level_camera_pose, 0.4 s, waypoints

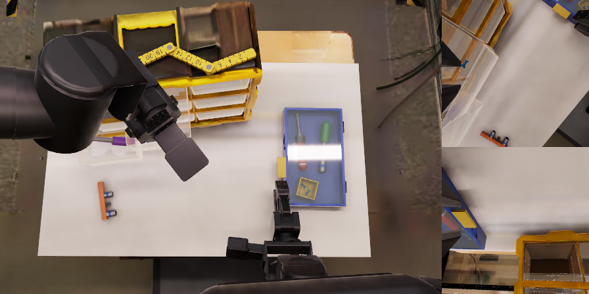R 139 904 66, 1 50 87, 0 -87 50, 28. L -110 679 161, 0 100 0, -79 0 -62, 21. Camera 975, 0 98 18, 100 0 0
R535726266501550587500413550028 L472670290500600500421500438021

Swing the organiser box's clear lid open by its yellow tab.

R535727267501550587500413550028 L472670290500600500421500438022
